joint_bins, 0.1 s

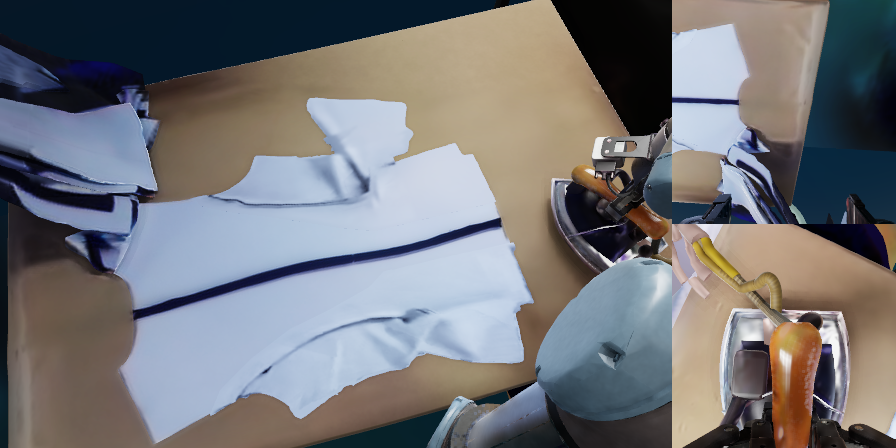R joints 39 -82 114 -121 -91 -74, 403 -604 109, -2 1 -100, -39 92 2, 26. L joints 73 -126 111 -103 -81 -16, 376 374 426, 49 1 -87, -4 100 -1, 88. Camera 155 -39 955, 38 -11 -92, -28 -96 0

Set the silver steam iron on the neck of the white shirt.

128 128 128 128 128 128 0 128 128 128 128 128 128 255
